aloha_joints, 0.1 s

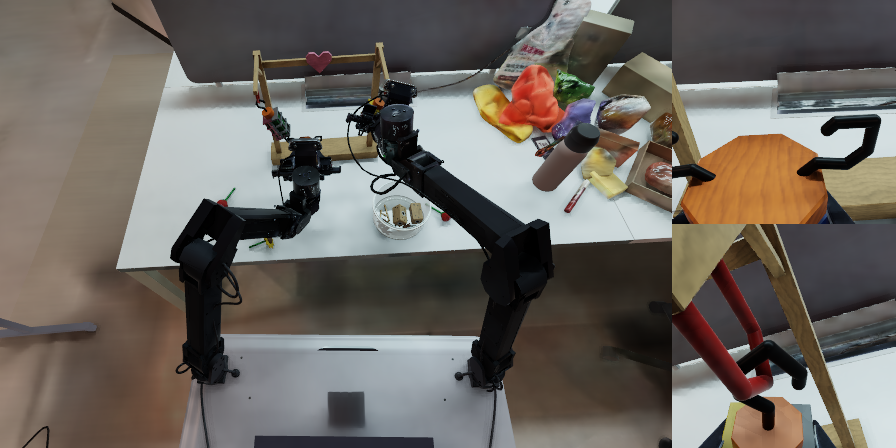R joints 28 107 90 4 18 28, 540 -65 275, 95 18 -24, 8 -91 -40, 38. L joints -32 116 64 46 -35 -2, 519 106 152, 99 8 -12, 7 -100 -1, 52. Camera -95 13 865, 48 2 -87, 1 -100 -1
[-0.552, 2.032, 1.115, 0.809, -0.619, -0.042, 0.59, 0.484, 1.866, 1.574, 0.072, 0.312, 0.494, 0.43]

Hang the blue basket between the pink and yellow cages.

[-0.572, 2.040, 1.152, 0.775, -0.638, -0.051, 0.12, 0.484, 1.864, 1.553, 0.127, 0.259, 0.676, 0.00]
